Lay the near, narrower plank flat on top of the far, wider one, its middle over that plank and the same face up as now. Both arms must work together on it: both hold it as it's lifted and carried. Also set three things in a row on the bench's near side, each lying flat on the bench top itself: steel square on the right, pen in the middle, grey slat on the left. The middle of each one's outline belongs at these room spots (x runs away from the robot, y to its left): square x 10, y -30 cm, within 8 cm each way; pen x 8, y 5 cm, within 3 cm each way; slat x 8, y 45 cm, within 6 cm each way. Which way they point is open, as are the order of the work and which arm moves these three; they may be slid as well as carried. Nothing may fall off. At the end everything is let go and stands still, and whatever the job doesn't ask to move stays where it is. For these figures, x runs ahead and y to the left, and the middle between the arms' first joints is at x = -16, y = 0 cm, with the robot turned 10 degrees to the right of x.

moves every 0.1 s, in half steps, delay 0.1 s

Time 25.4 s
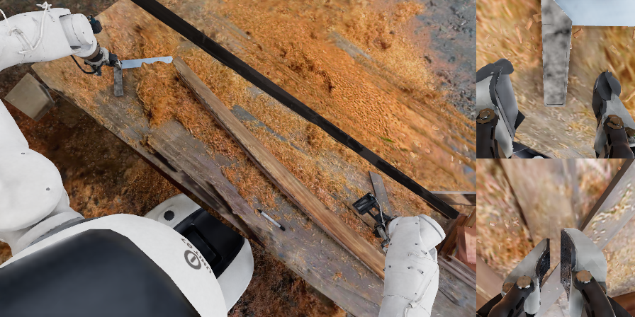C579 R614734239514599508581484557010e559633183 L382727380499599514599499513061e373608315

R448460531494498511530
R454462528493500510521
R457468527493498510527
R462472527495498509517e501476522
R479484516498498505510e500480515
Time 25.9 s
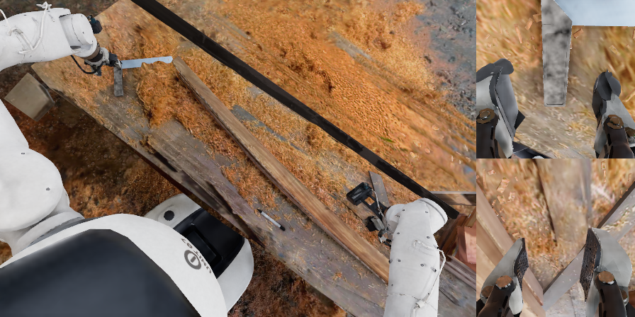C579 R603725245505600502582495557050e561629184 L382727380499599514599499513061e373608315

R497492503
hold
hold
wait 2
R507502497503512503505
R515504495507524506505
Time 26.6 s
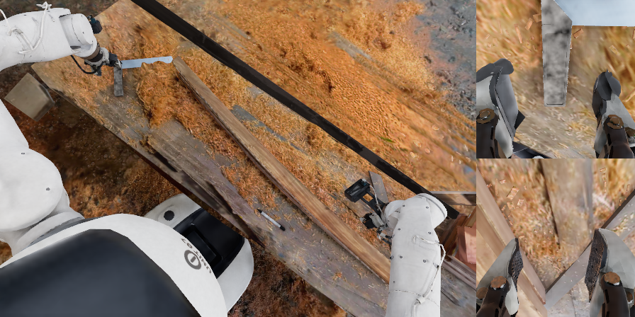C579 R601723246503600502582497557056e561626185 L382727380499599514599499513061e373608315

R524504491510532507509
R524504491511534506507
R525506488513536505511
R525506488513536505508
R525506488513536505511
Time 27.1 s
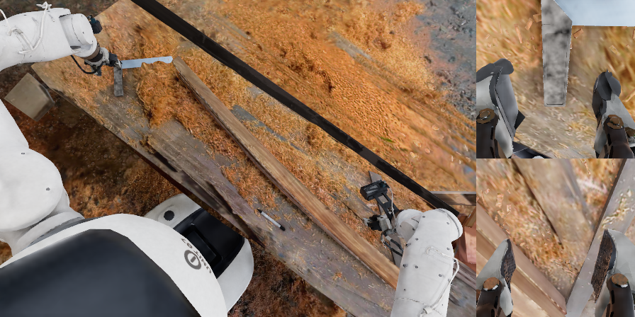C579 R606724244500599511595497531070e561628182 L382727380499599514599499513061e373608315

R526506490513536505507
R525506488513536505510
R525506488512536503507
R525506488513534500511
R522508490513534500507
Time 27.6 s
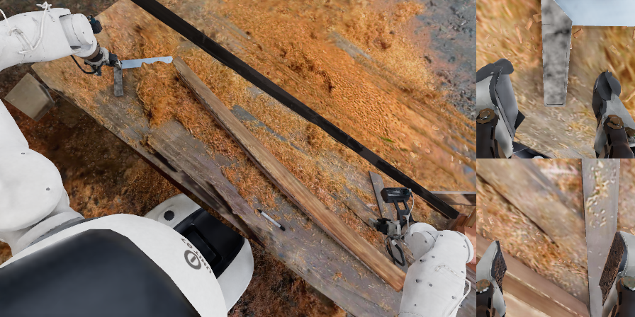C579 R613725242502597523600498499085e562630177 L382727380499599514599499513061e373608315

R522508490513534500510
R523508492515534500507
R524510491514534498511
R525512488514534498508
R527518487514534496511
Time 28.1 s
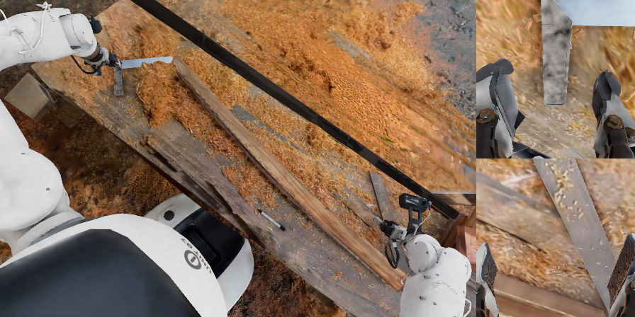C579 R620727239513594533595499468100e562633170 L382727380499599514599499513061e373608315

R529522487514536496507
R525542488508522498505
R523558487504510498500
R514556491
R506548495
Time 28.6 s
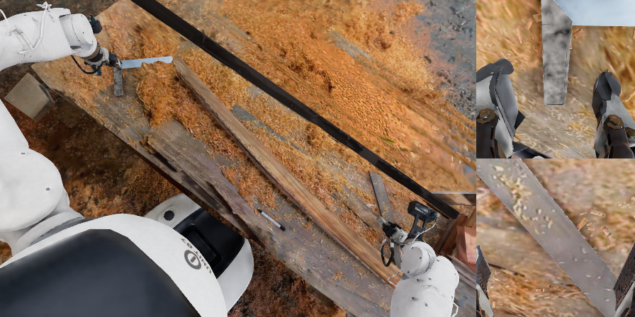C579 R627736236522590537586499449109e559638171 L382727380499599514599499513061e373608315

R502534499
R499526498
R499514498
R497506499
R490504498495500504500
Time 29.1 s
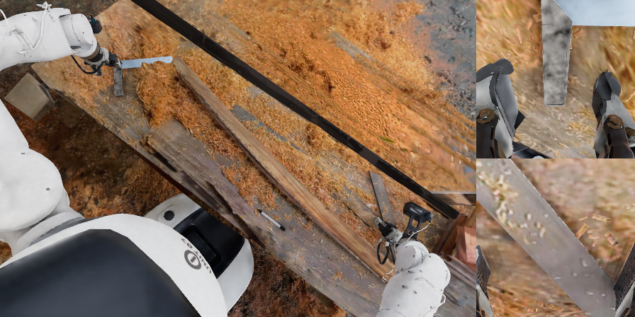C579 R627742236523590537586499449109e556642179 L382727380499599514599499513061e373608315

R483504497488500508500
R477504498486498509500
R476504500488496508500
R473504504488492508500
R474504506490490507500
